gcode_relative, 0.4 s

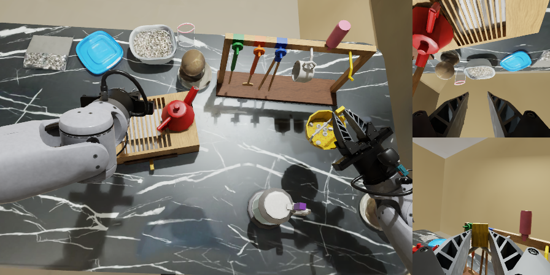R 410 -290 278, 79 58 22, 58 -81 5, 19. L 472 159 231, 72 -4 -70, 5 100 -1, 25. Camera 164 3 854, 30 -3 -95, 3 -100 4

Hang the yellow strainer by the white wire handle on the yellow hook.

T1 G91 G1 X23.7 Y-25.4 Z-6.7 A3.6 B-5.9 C-15.1 S7.4
T2 G91 G1 X0.0 Y0.0 Z0.0 A0.0 B0.0 C0.0 S25.0
